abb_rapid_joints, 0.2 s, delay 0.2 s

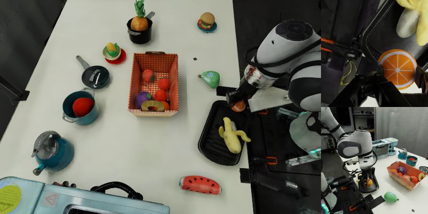R joints -13 -22 -1 -176 -1 155 60, 285 -68 90, 1 0 -100, 95 32 1, 47. Camera 551 312 748, 2 -46 -89, -100 -8 2
MoveAbsJ [-12.9,-21.8,-0.9,-175.9,-1.4,155.1,59.7], vmax, fine, tool0;
g_MoveTo 46.7;

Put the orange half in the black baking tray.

MoveAbsJ [-12.5,-2.8,1.3,-171.2,-1.3,168.9,64.1], vmax, fine, tool0;
g_MoveTo 6.5;
